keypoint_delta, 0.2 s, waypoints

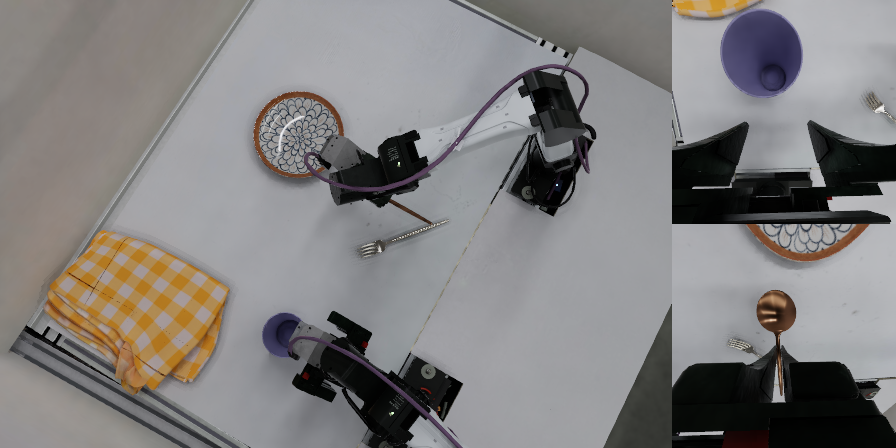R 65 1128 268, -27 94 20, 50 -4 86, 6. L -29 1123 -51, -58 74 34, 50 -1 87, 95. Camera 1224, -1 98 17, 100 1 0

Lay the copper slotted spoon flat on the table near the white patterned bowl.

R536496568497497498490499488 L500500500504501504498501497
